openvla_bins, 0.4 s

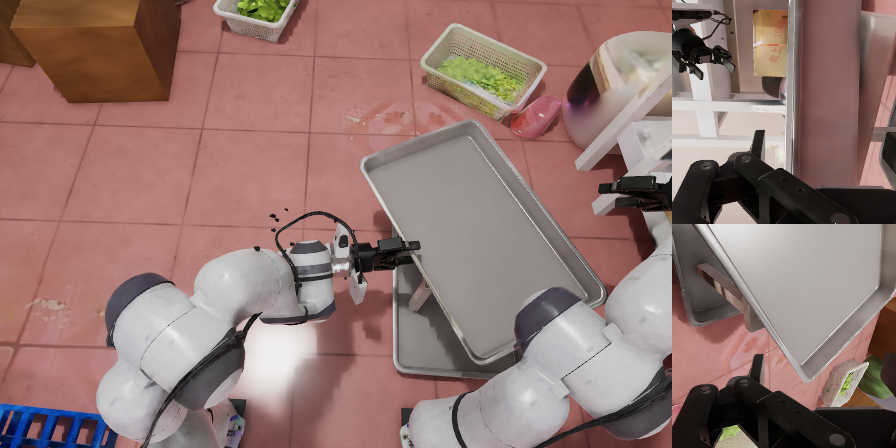R 592 -61 912, -59 -1 81, -77 -28 -57, 88. L 202 72 1046, 99 -9 6, -1 45 89, 88. Camera 1259, 3 -45 -89

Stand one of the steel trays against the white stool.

128 128 128 128 128 128 255 128 128 128 128 128 128 255
